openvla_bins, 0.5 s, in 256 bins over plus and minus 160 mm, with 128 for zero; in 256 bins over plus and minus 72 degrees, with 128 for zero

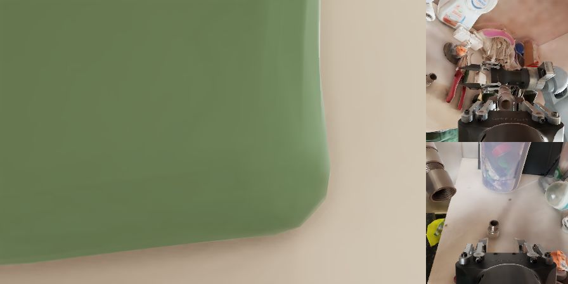R -11 116 1075, -9 91 41, -100 -7 -7, 46. L 92 115 926, -48 -63 61, 18 -75 -63, 26. Camera 1142, 0 -24 -97

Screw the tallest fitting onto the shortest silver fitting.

129 142 132 124 132 125 114 129 128 128 139 142 116 0
